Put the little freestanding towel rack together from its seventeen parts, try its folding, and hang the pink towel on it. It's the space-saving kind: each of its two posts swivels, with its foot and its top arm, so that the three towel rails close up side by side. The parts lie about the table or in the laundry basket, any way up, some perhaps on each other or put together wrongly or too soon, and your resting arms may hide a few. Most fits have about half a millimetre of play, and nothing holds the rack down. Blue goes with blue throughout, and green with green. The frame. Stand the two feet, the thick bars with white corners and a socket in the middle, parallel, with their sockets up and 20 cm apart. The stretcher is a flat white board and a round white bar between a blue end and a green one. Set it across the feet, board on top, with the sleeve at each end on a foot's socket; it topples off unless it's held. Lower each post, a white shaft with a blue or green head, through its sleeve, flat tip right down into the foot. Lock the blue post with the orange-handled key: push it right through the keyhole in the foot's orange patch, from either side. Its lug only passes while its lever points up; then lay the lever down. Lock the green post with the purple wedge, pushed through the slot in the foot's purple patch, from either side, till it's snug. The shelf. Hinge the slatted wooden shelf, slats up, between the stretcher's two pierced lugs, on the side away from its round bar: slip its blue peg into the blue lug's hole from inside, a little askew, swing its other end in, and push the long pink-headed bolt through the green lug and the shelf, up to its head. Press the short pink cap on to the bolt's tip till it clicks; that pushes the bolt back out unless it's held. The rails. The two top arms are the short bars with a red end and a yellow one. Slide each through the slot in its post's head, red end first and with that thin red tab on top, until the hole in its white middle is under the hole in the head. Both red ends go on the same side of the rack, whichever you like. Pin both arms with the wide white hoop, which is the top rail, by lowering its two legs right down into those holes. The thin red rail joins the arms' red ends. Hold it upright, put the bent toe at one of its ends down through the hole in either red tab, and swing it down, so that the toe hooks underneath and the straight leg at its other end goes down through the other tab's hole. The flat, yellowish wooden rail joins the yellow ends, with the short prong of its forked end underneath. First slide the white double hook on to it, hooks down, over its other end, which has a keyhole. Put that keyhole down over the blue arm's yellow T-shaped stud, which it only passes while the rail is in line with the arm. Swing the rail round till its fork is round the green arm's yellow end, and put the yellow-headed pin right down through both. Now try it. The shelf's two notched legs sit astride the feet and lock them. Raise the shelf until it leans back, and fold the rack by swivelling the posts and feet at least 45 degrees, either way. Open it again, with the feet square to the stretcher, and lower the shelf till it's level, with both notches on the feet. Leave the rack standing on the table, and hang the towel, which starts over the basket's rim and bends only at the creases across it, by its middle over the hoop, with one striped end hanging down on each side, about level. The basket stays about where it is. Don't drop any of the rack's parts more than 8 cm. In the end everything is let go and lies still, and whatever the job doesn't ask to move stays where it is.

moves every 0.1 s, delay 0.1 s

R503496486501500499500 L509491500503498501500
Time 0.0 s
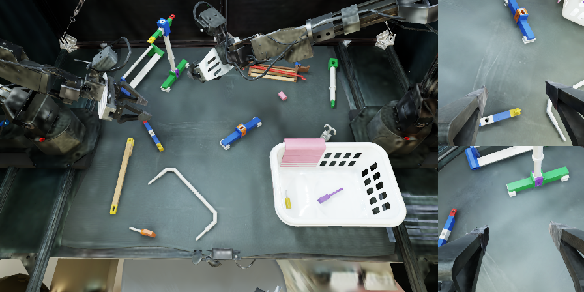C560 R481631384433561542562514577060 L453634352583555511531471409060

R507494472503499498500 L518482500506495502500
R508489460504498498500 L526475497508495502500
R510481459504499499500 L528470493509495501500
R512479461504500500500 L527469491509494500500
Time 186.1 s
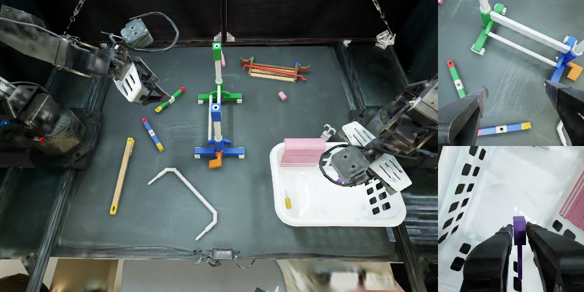C560 R566638305478597492457498590011 L464623358560573533551496414059

R478478512499510501490 L503514503505490505500
R471486519499514501490 L503514504506487505500
R471490520499514501490 L503512503506489504500
R471492522499515501490 L503511503507489502500
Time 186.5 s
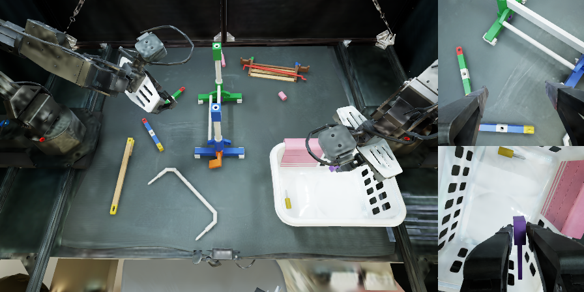C560 R559632310477597495469498595011 L466630359548576544564505423059

R470493525499515501490 L504510503508488501500
R473494523499514501490 L504509503508489501500
R474494526499515501490 L504507502509490499500
R473494528499516501490 L505506502511489497500
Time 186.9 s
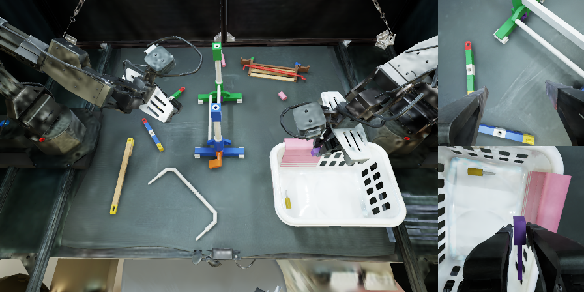C560 R551632319476597499485498599011 L467635360539573557574512434059

R475495528499515502490 L505504501511490497500
R476495531499516502490 L506503500511491495500
R476495533500516502490 L506503501512491494500
R478495532500515502490 L506501500511493494500
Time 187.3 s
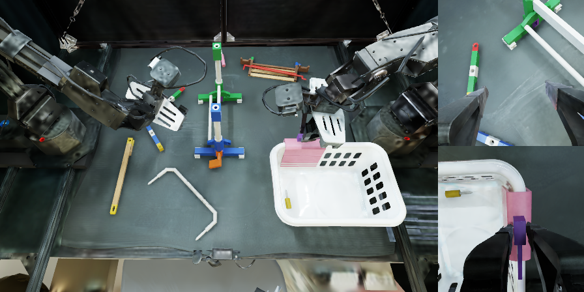C560 R545632329477597503503498600011 L469639360533564570583517446059

R479496534500516502490 L507499498511494493500
R480497536499516502490 L508498497512494491500
R481497535500515502490 L508498496512495490500
R482498537500516502490 L507498495512496490500
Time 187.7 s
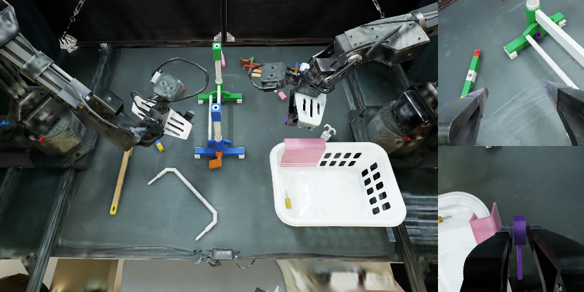C560 R539633341478597508522497598011 L472641359531552580588516456059

R483499538500516502490 L508497493512497488500
R484499537500515502490 L507496494511498489500
R485500539500516502490 L507496492511499488500
R486501540500516502490 L507495491511499487500
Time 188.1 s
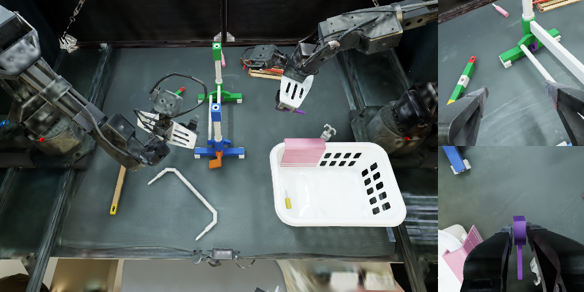C560 R535634354480597512539497592011 L475643357533537587591511461059

R488502538500515502490 L507495490510500488500
R489504539500515503490 L507495489509501487500
R489506540500516503490 L507495487509502486500
R490506539501515503490 L506495488509502487500
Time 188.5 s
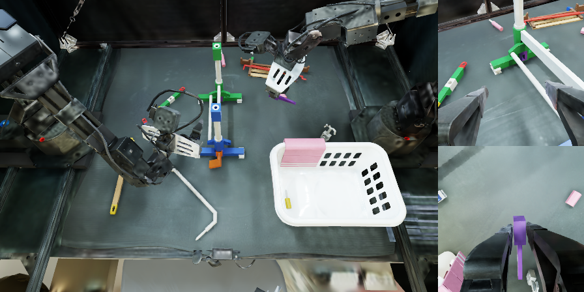C560 R533638367482597515555497584011 L478644353537523590593502462059

R490508539501516503490 L503493492506502491500
R491512538501516503490 L501491497503501495500
R491513537501515503490 L499490499502500497500
R493516537501515503490 L498491500
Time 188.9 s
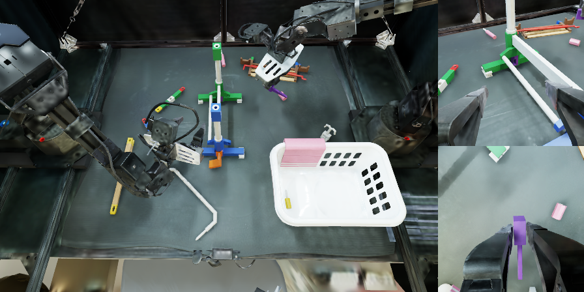C560 R532643379485597518570498572011 L480645351540515591592497460059

R493517537501515503490 L498491500
R494516535501513503490 L498491499
R494509526501509503490 L498493499
R495509519501507503490 L499494500
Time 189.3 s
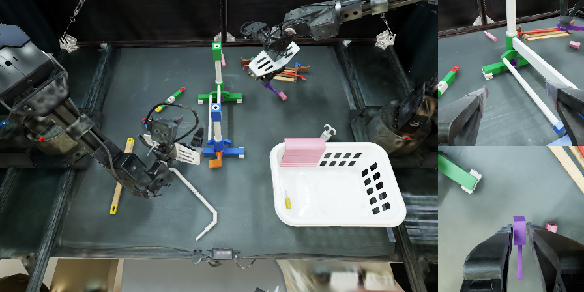C560 R532651390487597521580498559011 L480644351539513591592497461059

R495509515501505503490 L499495500
R496510513501505502490 L499498501
R497509512501504502490
R498508510501503501490
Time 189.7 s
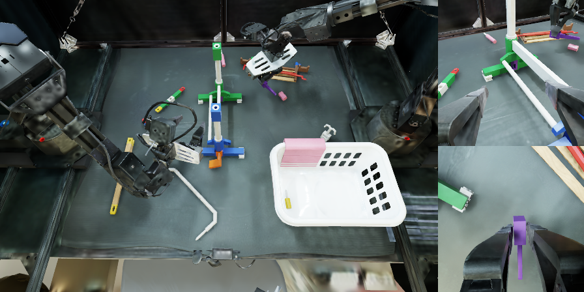C560 R531656394487597522584499555011 L480643351540513591592496460059

R499507508500503501490
R500506507500503501490
R499504507500503502490
R500505507500503501490
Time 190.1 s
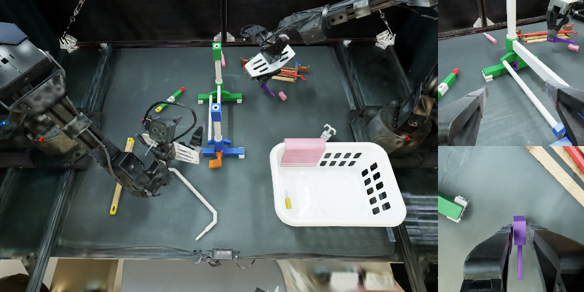C560 R531659396487597522585499553011 L480643351540513591592496460059

R500504506
R500502505
R500500504
R499498504
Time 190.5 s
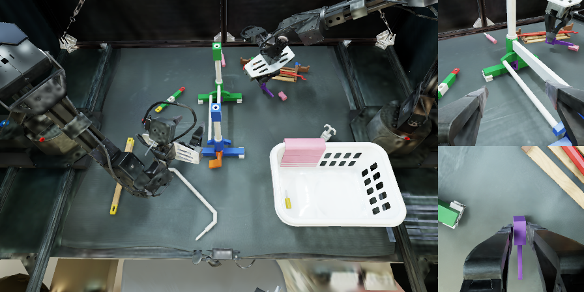C560 R531661397487597522586500551011 L480643351540513591592496460059

R500498503
R500497503
R500497503
R499497503
R499497502
R499497502
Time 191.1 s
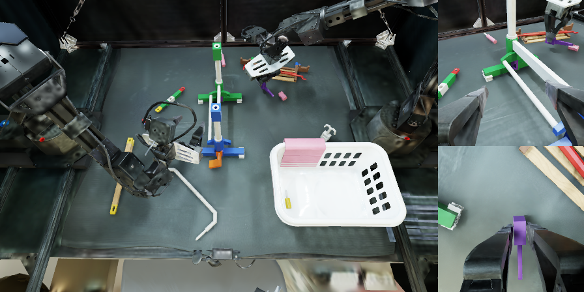C560 R531661397487597522586500551011 L480643351540513591592496460059

R499498501
R498498500
R499498500
R498498500
R498498500
R498498500
R499498500
R498498501
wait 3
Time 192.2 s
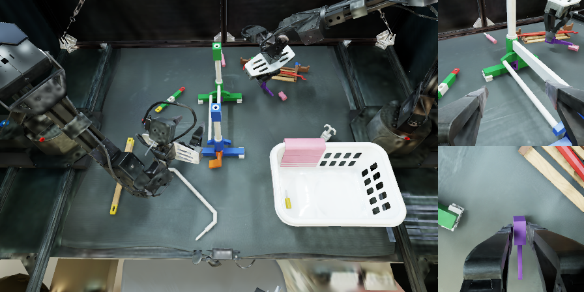C560 R531660397487597522586500551011 L480643351540513591592496460059

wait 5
R500505499
R500509499
R500511499
R502513499
R505516497
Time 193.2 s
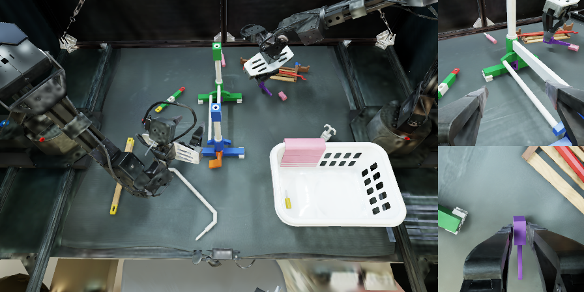C560 R529661398485596523586501551011 L480643351540513591592496460059

R505517497
R505516496
R506516496
R507516497
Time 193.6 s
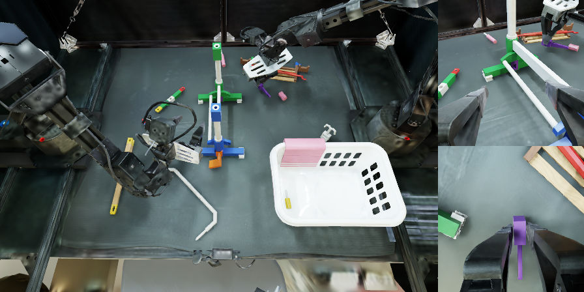C560 R529663398485596523586501551011 L480643351540513591592496460059

R507515496
R507512497
R507510497
R507509497
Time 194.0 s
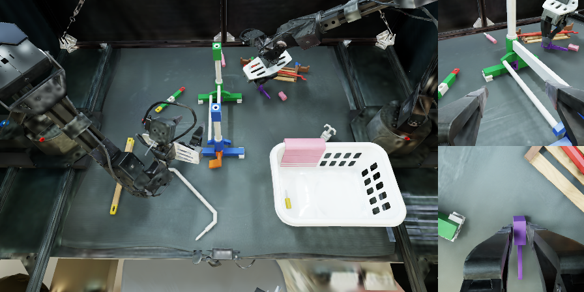C560 R529664398485596523586501551011 L480643351540513591592496460059

R506509496
R507510496
R505507497
R502504498
hold
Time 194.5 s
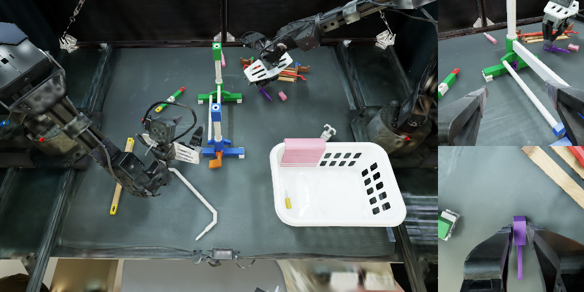C560 R530666398486596523586500551011 L480643351540513591592496460059

R501502499
hold
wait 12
R500500500500500501514
R500499500500500501512
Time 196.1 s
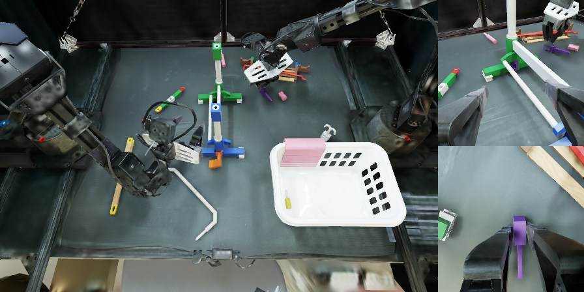C560 R531667397487597522586500550012 L480643351540513591592496460059

R499499500500500501509
hold
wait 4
R500499500494500496500
R500499500488500493500
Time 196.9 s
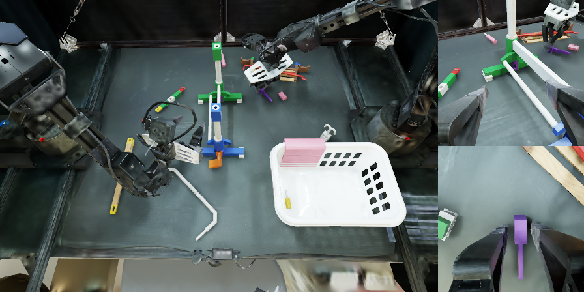C560 R531667397487597521586501551022 L480643351540513591592496460059

R499500502485501491500
R499501502483502491500
R498501501483501491500
R498501502483501491500
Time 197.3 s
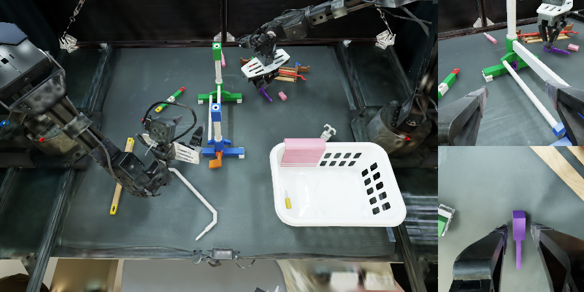C560 R532667396498600504586500551022 L480643351540513591592496460059

R498501501483501491500
R498500501483500491500
R498502502486500493500
R498504502490500495500
